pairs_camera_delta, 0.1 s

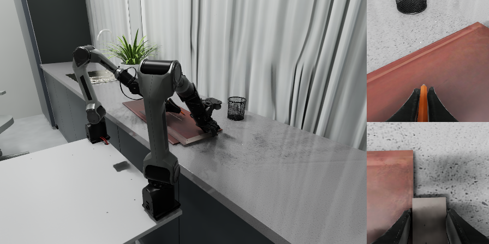R 115 43 947, 46 67 59, 53 32 -78, 32. L -26 -59 1094, 89 42 18, -2 43 -90, 6. Camera 430, 0 -92 -39

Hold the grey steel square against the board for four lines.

R: position x=+0 y=+0 z=+0 rotation rx=+0.0 ry=+0.1 rz=+0.0 grip=-32 | L: position x=-5 y=-2 z=+42 rotation rx=+0.9 ry=-2.3 rz=-9.3 grip=-6
